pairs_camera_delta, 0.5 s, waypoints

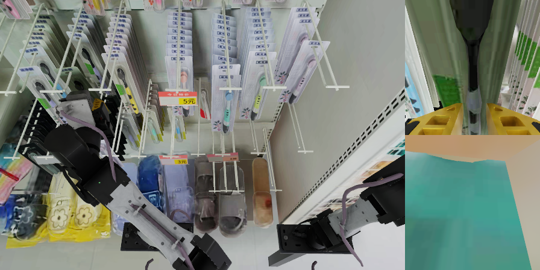R 605 -77 700, 3 -44 90, 100 4 -2, 94. L -267 -75 686, -13 -81 57, 99 -13 4, 18. Camera 1371, -2 -49 -87

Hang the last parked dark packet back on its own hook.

R: position x=+0 y=+0 z=+0 rotation rx=+0.1 ry=+0.0 rz=+0.0 grip=+1 | L: position x=+0 y=+0 z=+1 rotation rx=+0.0 ry=-0.6 rz=+0.6 grip=+13
